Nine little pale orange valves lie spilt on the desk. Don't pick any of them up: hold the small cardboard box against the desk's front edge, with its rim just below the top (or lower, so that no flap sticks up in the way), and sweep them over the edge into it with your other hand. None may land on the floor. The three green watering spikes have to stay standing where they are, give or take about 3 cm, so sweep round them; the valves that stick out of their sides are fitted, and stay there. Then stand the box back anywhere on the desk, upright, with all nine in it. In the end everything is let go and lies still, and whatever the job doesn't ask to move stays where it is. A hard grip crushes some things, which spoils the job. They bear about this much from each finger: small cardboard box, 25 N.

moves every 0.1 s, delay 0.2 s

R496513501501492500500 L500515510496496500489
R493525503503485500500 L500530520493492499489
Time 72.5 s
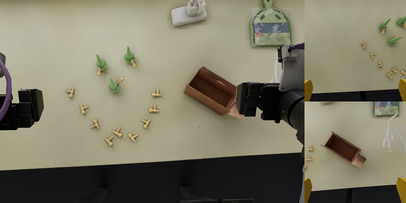C579 R562644282500588548600500500093 L433643280500588548600500501093

R491542502504470500484 L500535529491487498476
R491544504507458500484 L498532534492483498482
R491546508508450501474 L497528528490480498473
R489548512509444502483 L498528520487478498482
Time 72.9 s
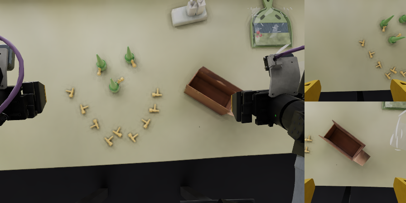C579 R561660280490591541598503518078 L434653286500592539600497507066

R487553512508442502476 L498528519486477498473
R487559509507441501484 L498526520486477498482
R484552508509452501489 L498532521483474497474
R482544508511463501500 L498537523480471497482
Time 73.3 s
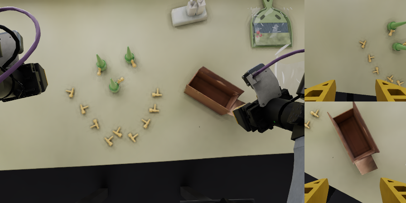C579 R560679282469590530578506563046 L434664294497597525597496526031

R485527508510478502500 L501548526479472496490
R488516510508488502500 L504555527478474495500
R489506509505493503500 L505553521485481496500
R489502505503495504500 L505548517492488498500
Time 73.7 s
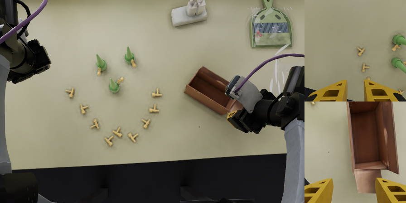C579 R558692283463589527559500581044 L434682307499600504586499551014

R490500502502496504500 L505531508497493499500
R489500499500496505500 L504523505499496499500
R489500498500496505500 L503518502
R489500497499497505500 L502515499497498499500
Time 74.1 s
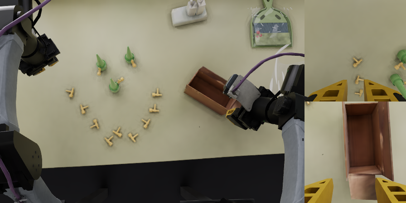C579 R558692285463588529558498582044 L434690311499600502582499557014

R490500498499497504500 L502512497497499499500
R493501498499498503500 L503510496496499499500
R496501497 L503510495496499499500
R498501497 L503508495496499499500
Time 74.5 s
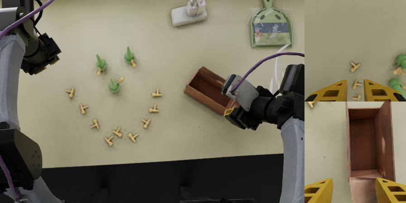C579 R555692285460587528555499583044 L434691312499600503582499557014

R499500497 L502508495496499499500
R500500497 L502507495496500499500
R500500497 L502504496497500499500
R500501497 L502501496
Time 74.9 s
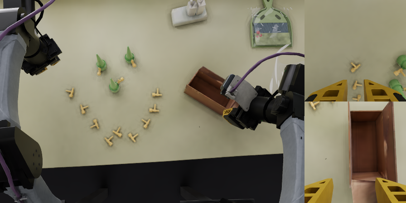C579 R555692285459587528555499583044 L434693312500600501581500558014

R500500498 L502500496
L501499496
L500499497
L500498497
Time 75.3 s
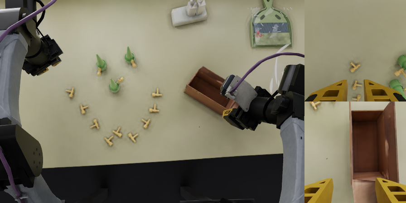C579 R555692285458587527555500583044 L434694311500600501581499558014

L500498498
L500498499
hold
hold
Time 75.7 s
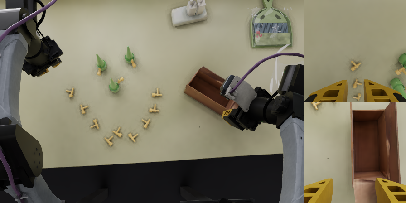C579 R555692284458587527555500583044 L435694311500600499581500558014

hold
L499499501
L500499501
L500499501
L499499501
L499499501
R497514501 L500512501
R492527502499500501500 L499526501
R489540504 L499537501
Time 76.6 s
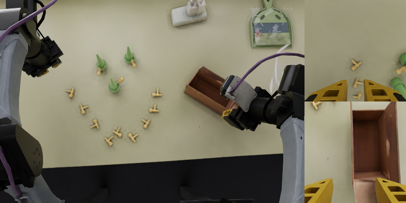C579 R555692284458587527555500584044 L435694310501600499581500558014

R489544510 L499539504
R494538515505501498495 L499537509505500501500
R497532519507501497495 L498538511505500501500
R500521520508501497500 L498536512506500501500
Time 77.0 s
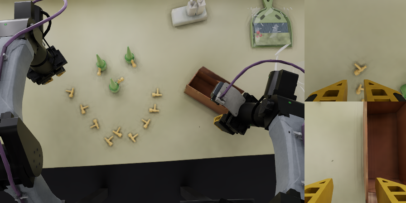C579 R550707282456587521553507584041 L435707307501600495581502558014

R501514519507501497500 L498537511505500501500
R502507515506502497483 L498530510504500501500
R502504511505502498483 L498523512504500501500
R502503507503501498474 L498515511504500501500
